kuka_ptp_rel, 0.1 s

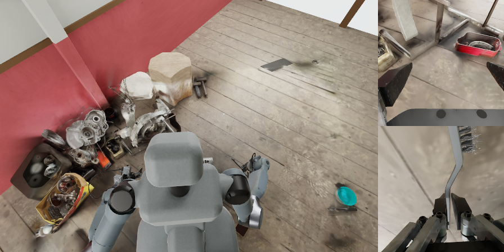R joints -77 71 57 80 141 18 66, 295 -443 43, 28 19 -94, -56 83 0, 10. L joints 119 -60 -48 -115 -26 7 15, 296 328 234, 78 -22 -58, -26 -97 1, 101. Camera -176 -38 1510, 51 -2 -86, -7 -100 -2

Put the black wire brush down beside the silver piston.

R: PTP_REL {A1 0.80, A2 0.55, A3 -1.44, A4 0.47, A5 -0.90, A6 0.66, A7 -0.13}
R: GRIP(0.0)
